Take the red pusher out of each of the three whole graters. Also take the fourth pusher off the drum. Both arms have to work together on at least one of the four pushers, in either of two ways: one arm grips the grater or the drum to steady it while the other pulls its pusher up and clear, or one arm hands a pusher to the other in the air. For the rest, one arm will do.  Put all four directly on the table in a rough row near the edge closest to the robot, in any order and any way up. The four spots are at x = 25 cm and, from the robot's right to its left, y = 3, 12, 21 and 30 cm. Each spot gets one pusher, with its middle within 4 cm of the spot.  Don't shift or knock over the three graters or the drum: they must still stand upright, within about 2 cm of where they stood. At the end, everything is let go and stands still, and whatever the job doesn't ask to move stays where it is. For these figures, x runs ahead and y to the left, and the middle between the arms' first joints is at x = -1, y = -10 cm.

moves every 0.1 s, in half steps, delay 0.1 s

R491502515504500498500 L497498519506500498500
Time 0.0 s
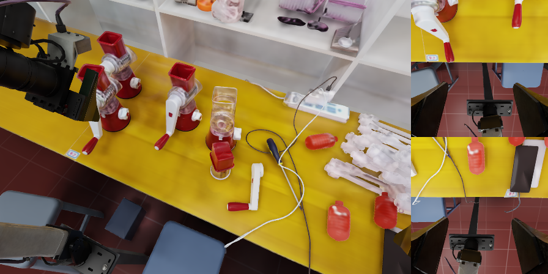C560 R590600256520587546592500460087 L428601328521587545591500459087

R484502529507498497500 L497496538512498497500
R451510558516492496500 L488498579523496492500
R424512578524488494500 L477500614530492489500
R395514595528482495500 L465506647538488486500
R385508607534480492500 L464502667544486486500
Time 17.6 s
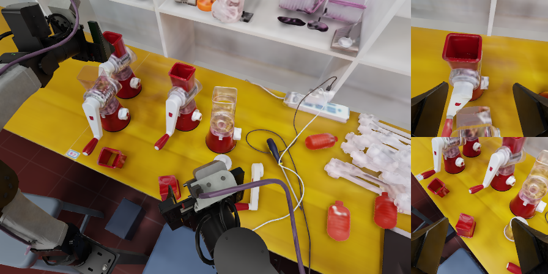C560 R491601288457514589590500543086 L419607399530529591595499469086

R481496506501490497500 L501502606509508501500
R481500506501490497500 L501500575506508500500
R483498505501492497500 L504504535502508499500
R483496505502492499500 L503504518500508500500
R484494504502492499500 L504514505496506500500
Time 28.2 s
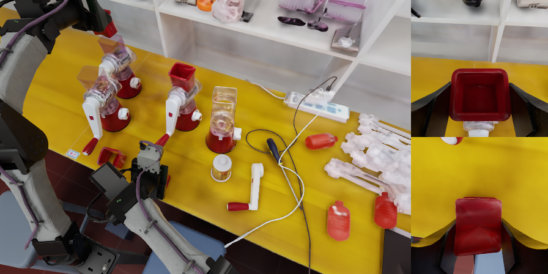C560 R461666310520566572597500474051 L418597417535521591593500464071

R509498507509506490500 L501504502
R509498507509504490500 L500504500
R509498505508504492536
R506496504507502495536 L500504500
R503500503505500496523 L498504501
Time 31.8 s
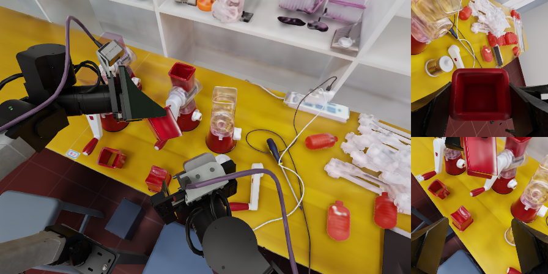C560 R488602290457515589590498544086 L477598321594523527534420450071

R501476491504492505500 L533492423490508487500
R501476493504494505500 L514490461495498493500
R504478494504496505500 L502496484497494497500
R501484497 L496496495497492497500
R500492500 L496498495498494496500
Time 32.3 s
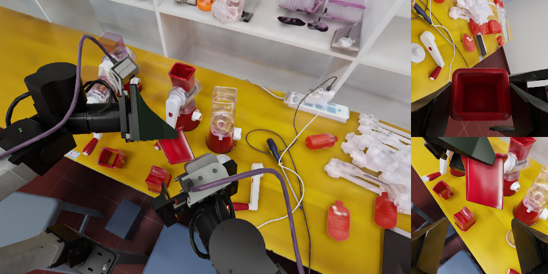C560 R488600289453514587588499547086 L483597310597518519525416452071

L495498493499494498500
L495500493
L495496493
L498498494
hold
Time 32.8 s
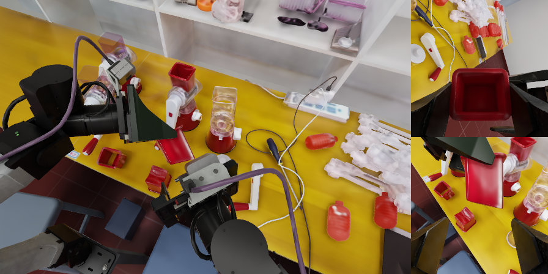C560 R488599289453513587588499548086 L483596309596517522526416453071

L502504499
hold
hold
hold
R494504511502500499494
R490510522502498499494
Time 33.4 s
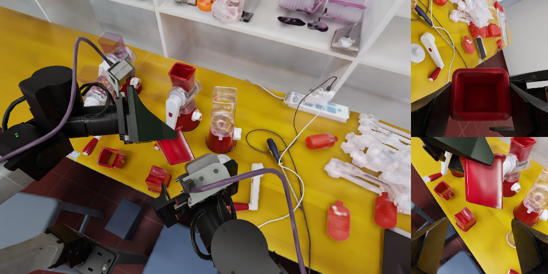C560 R488599289453513587588499548085 L483596309596517522526416453071

R475520548503496497492
R463532572503494497495
R453522579504492498500
R449500576507494501500
R456478560510494504500
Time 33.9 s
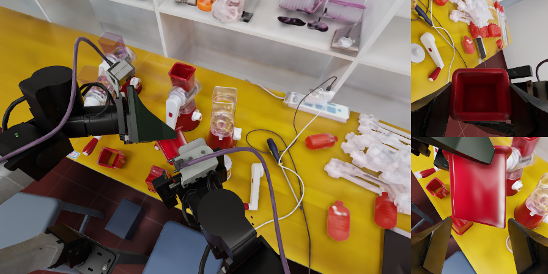C560 R483608301453518586587497548076 L483596309596517522526416453071

R463470546511496506500
R478478529508496503494
R484484520505498502494
R488488512505498502488
R489490511504498500488
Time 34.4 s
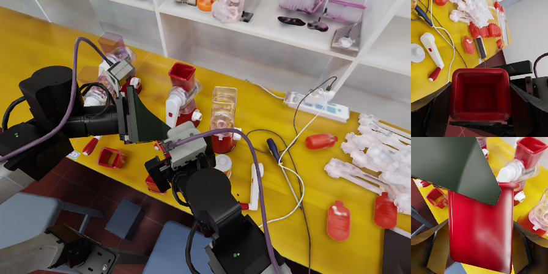C560 R480605305451514586587498549067 L483596309596517522526416453071

R489494509504498500488
R489494509503498501488
R492496508503498501488
R493494505503500501488
R492494501503498501488
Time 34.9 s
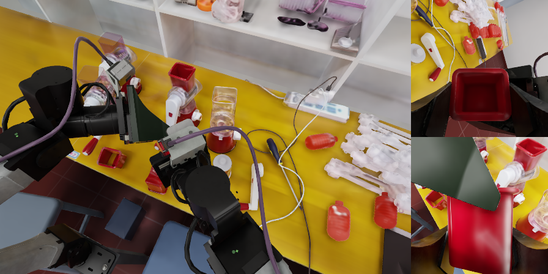C560 R480605306451514586587497549051 L483596309596518522526416453071

R494494500503498501494
R496494502503500501494
R496496502503500501494
R496496502503500501504
R498496501 L500502496
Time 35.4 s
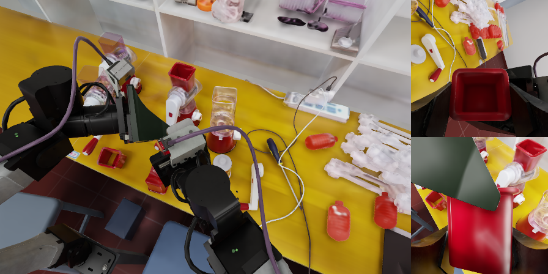C560 R480605307451514586587497549051 L483596310596517523526416453071

R498496501 L500502496
R498496501 L500502496
R497496499 L500502496
R497496499 L500502496
R500496500 L500502496
R497496499 L500502496
R497496499 L500502496
R497496499 L500502496
R497496499 L500502496
R497496499 L500502496
R497496499 L500502496497502499517
R497496499 L500502496497502499517
L499502498498502501512
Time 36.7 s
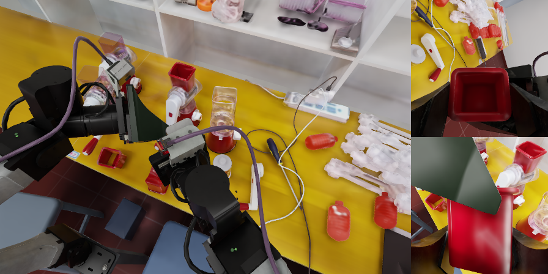C560 R478605307451512586586496550051 L483596308597517519524415453086

R507500497 L498504510
R510502498 L497504512501494502500
R508502499 L497504512501492502500
R508504499 L491498519501496502500
R508504499 L485492526499498503500
R513516499494508500500 L478490570503494507500
R518528497492514501500 L472484609508492509500
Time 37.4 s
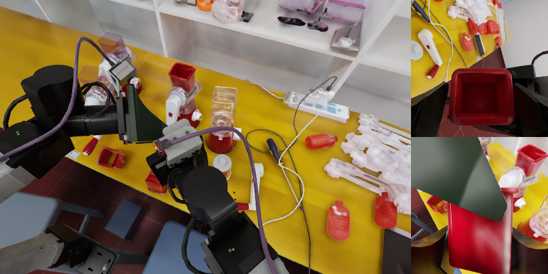C560 R478604307450511586586496550051 L482597310596518519525414455086

R526572495483536501500 L476498638527478532500
R534614494472556501500 L475526656539460555500
R531666485462570499500 L480536652547452571500
R530700483455580495500 L479536650552448578500
R534726483449584491500 L481538649553448580500
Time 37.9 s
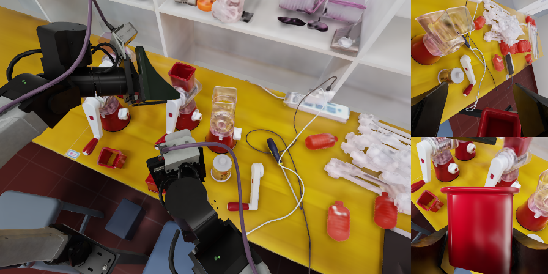C560 R478618306473521594596503527051 L480598340583536543555435448087

R542728480450586489500 L477538651554446581500
R538692486461574490500 L475534652554446581500
R528652490474564494500 L477526651553446580500
R523622492488542497500 L482520642549452569500
R518610492494526496500 L484518633542460558500
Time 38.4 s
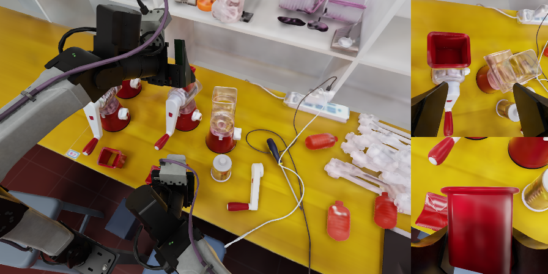C560 R479652304506544589600502492051 L483606363552550569585477453087

R523600488497516493500 L486510606528472536500
R525596487499512492500 L490494585520484517500
R527588482497510488500 L492476553518490506500
R529580481495508489500 L493468535516494502500
R527560482495508489500 L490468528515494500500
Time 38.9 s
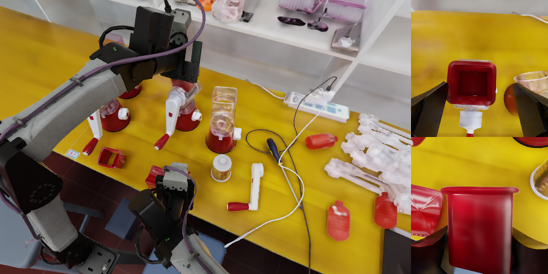C560 R479665304511546588599502487051 L483613376535552578592498460087

R525546483498508490500 L492468527515494500500
R525540483498508490500 L492470527515492500500
R527542482495508489500 L492470527513492501500
R528544479495508487500 L492474523511494500500
R528546479495508487500 L494484518508496499500
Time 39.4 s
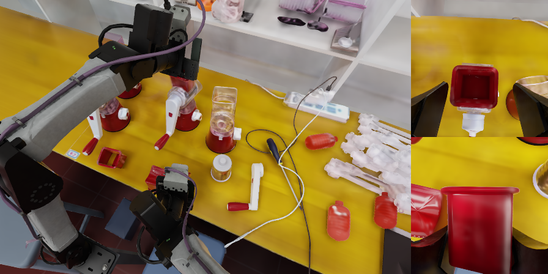C560 R479666305510546588599503487051 L483610378534549580592500461087

R525540483495506487527 L495498509
R519526488496504491527 L497506503
R508508494498504496518 L500510500
R505504496 L501512497
R503506497 L501512497
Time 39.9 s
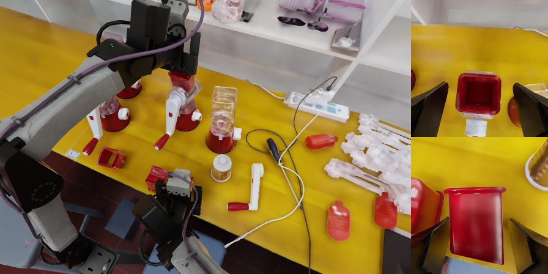C560 R482670303516546587599499483077 L482607380533546583593501463087

R503506497 L501512497
R503506497 L501512497
R503506497 L501512497
R503506497 L501508497
R501506497 L501506497
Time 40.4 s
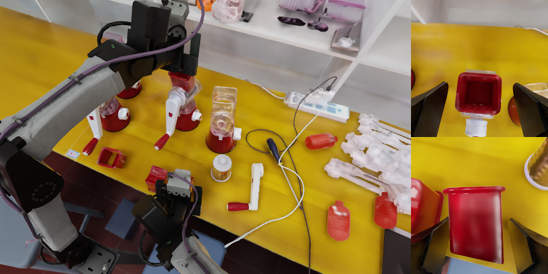C560 R482670303516546587598498483077 L482608380533546582593501463087

R501504497
hold
hold
hold
hold
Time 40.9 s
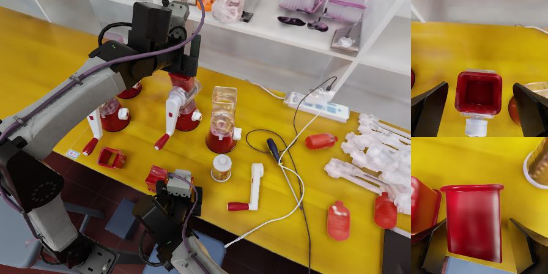C560 R483671302517547587598497483077 L482609380532547582593501463087

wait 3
R497492488499500498500 L503500501500506500500
R497480477 L505500502502512499500
R494458459498500496500 L504508505502514499500
R493430447 L501516508504516498500
R494406435498500496500 L500522506504512498500
R498386438 L502524506505508496500
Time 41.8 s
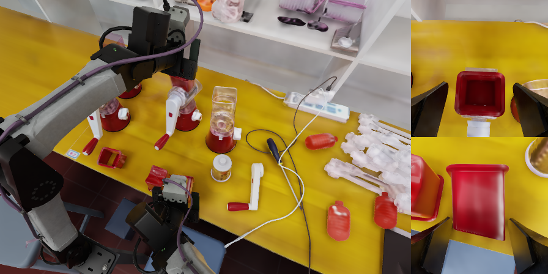C560 R481670296516550585599494485077 L482614380535549580591502459087

R517368437501498502500 L503516501505506496500
R531358435497494503500 L504508498507504495500
R575364427493492505500 L502488499508504494500
R611388414487488505500 L503474501508504494500
R634422411483488501500 L503460501510504493500
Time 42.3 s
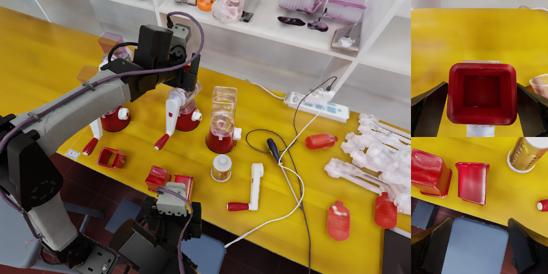C560 R487646280510552585599497490077 L481624380535552578591502458087

R634438417480488500500 L503458501510504493500
R602452444487492499500 L500460500508502494500
R572464461491494499500 L500462500508502494500
R538480477495494498500 L499464498507502495495
R522492486497496497500 L499466498507502497495
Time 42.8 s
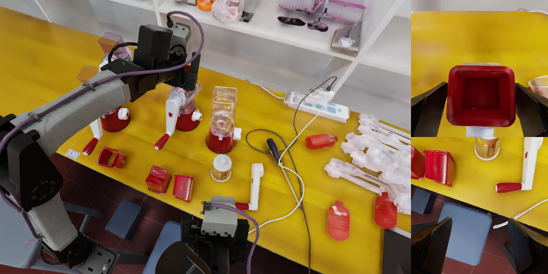C560 R504636271507557582600499492077 L482623380536550579590501457086

R514492492 L499472498506502498493
R511488495 L500482500504500498493
R512486497 L501494502502500499493
R510486498 L501500502500500500493
R510486498 L501500502500500500493
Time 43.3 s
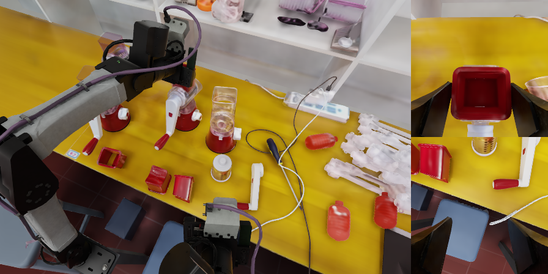C560 R506637269507559580600497494077 L482619380538547580590501457073

R506488500 L501500502500500500493
R504496500 L499500503500498500493
R502500499 L497500503500498500495
L497500503500498500495
L499500503500498500506
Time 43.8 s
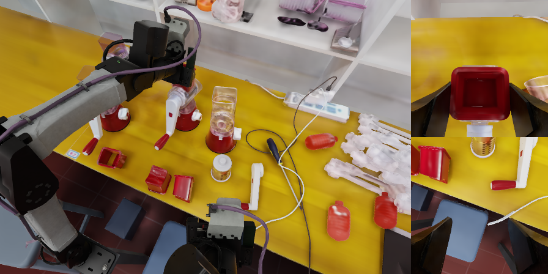C560 R507635269506558581600498494077 L482619380538547579590501456071

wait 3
L497492497496500502500
L494484492495500504500
L491466489493500505500
L489456485492500506500
L489444483492500506500
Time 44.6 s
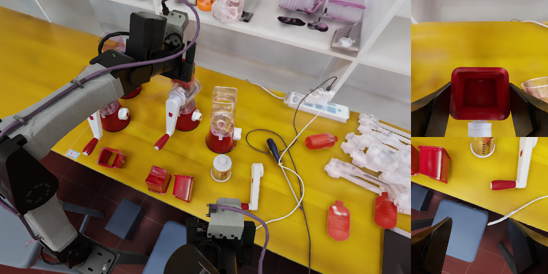C560 R507635269506558581600498494077 L482612380539546580590501456071

L490442481492500506500
L491464484492500506500
L496488491490500507500
L498528496484500509500
L500550500483500511500
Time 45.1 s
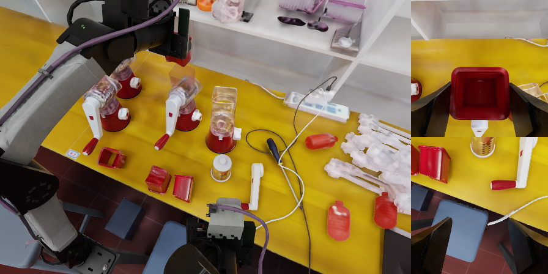C560 R507635269506558581600498494077 L481591378540540582590500456071

L500558500485500511500
L502554499486500508500
L503548501488500507500
L503548501488500507500
L503544503490500507500
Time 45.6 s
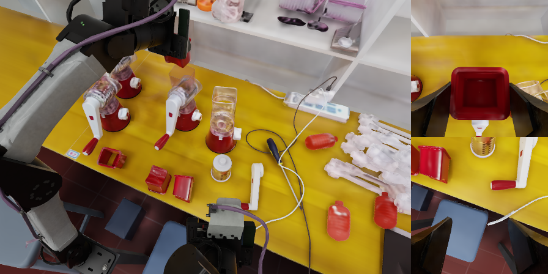C560 R507635269506558581600498494077 L480593378540543581590500456071

L503534501492500506500
L502522499
L499510498
L500504500
hold
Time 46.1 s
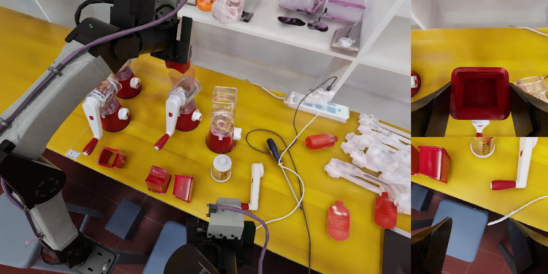C560 R507635269506558581600498494077 L480598378538547579590501456071

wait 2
L496488491502500499504
L493476483
L473476451506498498500
L454472422510498493500
L431486388514498492500
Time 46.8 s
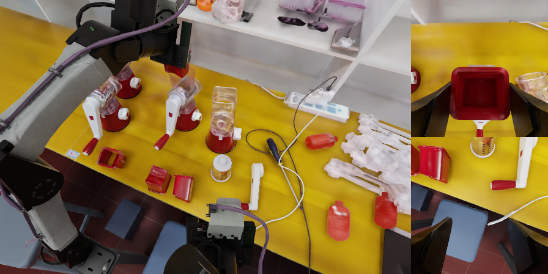C560 R507635269506558581600498494077 L478602375537551577590501456071

L423478380522496486500
L423508380521496489500
L428522391522496486500
L434532400522496486500
L436534405524496485500
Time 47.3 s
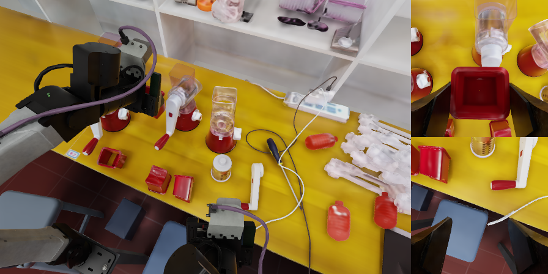C560 R507635269506558581600498494077 L459617345535552578591502458071

L440540410524496485500
L444548413522496486500
L453552424521496487500
L459552435519498488500
L474544454518498486500
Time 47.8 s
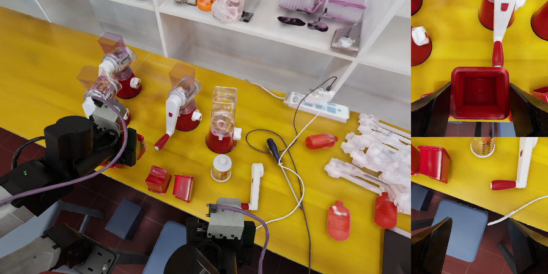C560 R507635269506558581600498494077 L445635326534549580591503459071

L484538468518498486500
L498528490518498486500
L508524503518500486500
L513522514520500485500
L515522515520500485500
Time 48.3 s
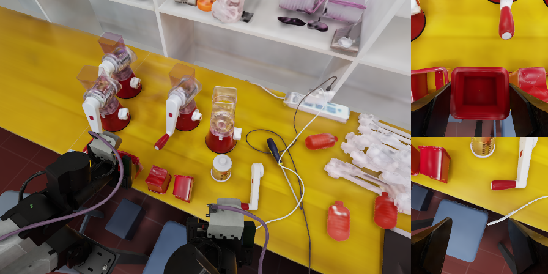C560 R507635269506558581600498494077 L441651318534547581591503460071

L516520517518500486500
L516516517516500487500
L515510515515500489500
L512504512513500490500
L511494511511500491500
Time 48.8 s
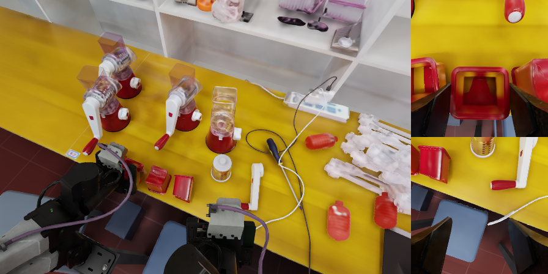C560 R507635269506558581600498494077 L441662319535545582591502460071

L509492505506500493500
L505492502505500496500
L505492502
L505492502
L505492502
L505492502505500496514
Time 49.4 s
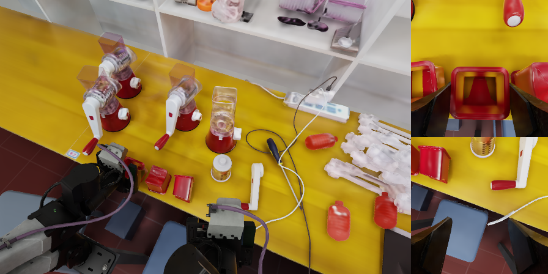C560 R507635269506558581600498494077 L441662319535543583592502460071

L505492502503500497510
L503492503503500497506
L503494501
L501496502
hold
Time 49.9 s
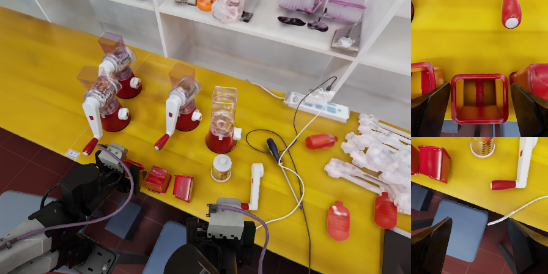C560 R507635269506558581600498494077 L442662319536542583591502460080

hold
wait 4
L498494496496500502500
L496486495493500503500
L496472495491500504500
L497454499491500504500
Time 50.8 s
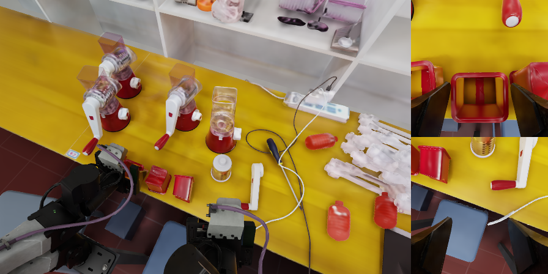C560 R507635269506558581600498494077 L442661319536543583591502460080

L496428495491500504500
L493416488490500507500
L485396476492500506500
L483390464492500506500
L483412464493500505500
